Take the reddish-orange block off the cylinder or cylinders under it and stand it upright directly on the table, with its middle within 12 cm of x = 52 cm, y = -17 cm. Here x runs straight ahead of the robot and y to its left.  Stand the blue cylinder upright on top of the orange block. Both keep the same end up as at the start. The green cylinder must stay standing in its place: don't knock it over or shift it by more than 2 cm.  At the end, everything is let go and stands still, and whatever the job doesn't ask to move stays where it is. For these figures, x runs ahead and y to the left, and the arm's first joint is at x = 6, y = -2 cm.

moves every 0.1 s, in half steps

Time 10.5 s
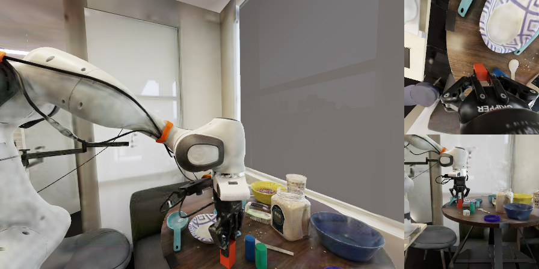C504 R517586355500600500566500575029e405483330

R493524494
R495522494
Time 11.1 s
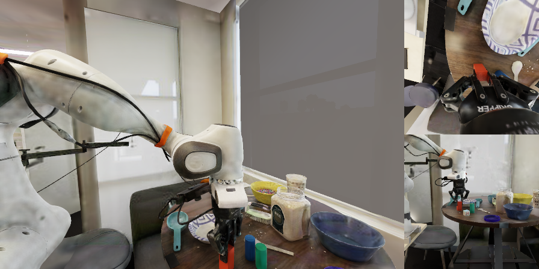C504 R516590355500600500566500575029e406483330

R501514496
R501510496
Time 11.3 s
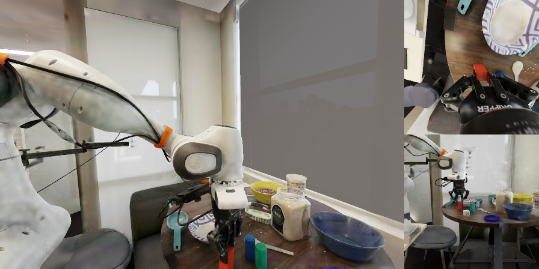C504 R516591355500600500566500575029e406483330

R501508496
R501508496
R501508496
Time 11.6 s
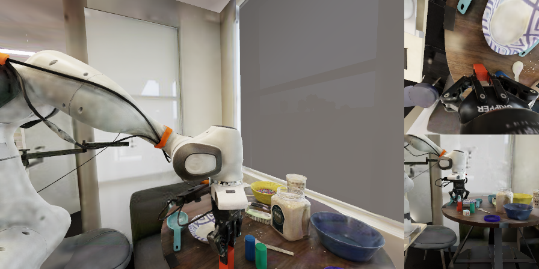C504 R516591355500600500566500575029e406483330

R501506496
R501504496
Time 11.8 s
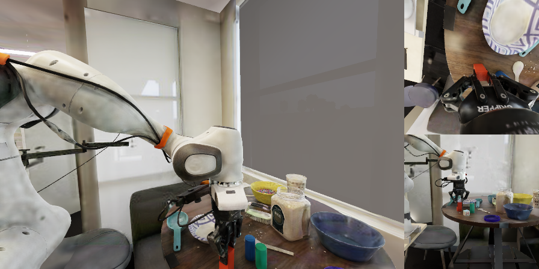C504 R516591355500600500566500575029e406483330

R501504496
R501504496
R501504496
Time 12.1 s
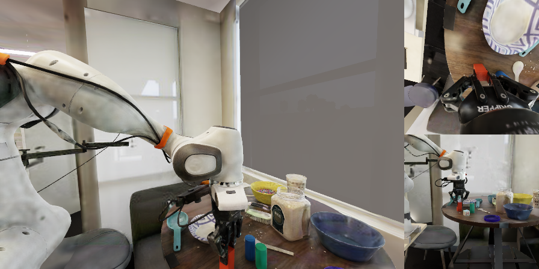C504 R516591355501600500566500575029e406483330

R499504496
R499504498
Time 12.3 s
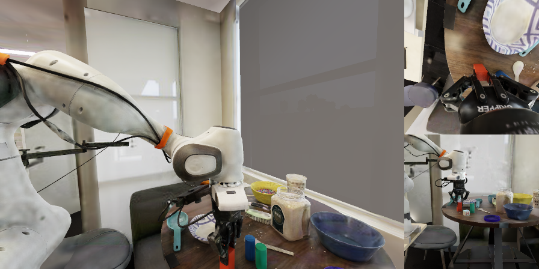C504 R516591355501600500566499575029e406483330

R499504498
R498504499
R498504499
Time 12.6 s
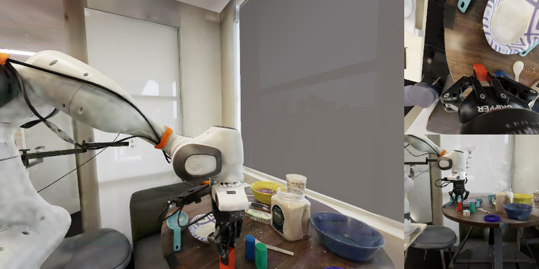C504 R516591354501600500566499576029e406483330

R498502499499500502529
R498502499499500502529
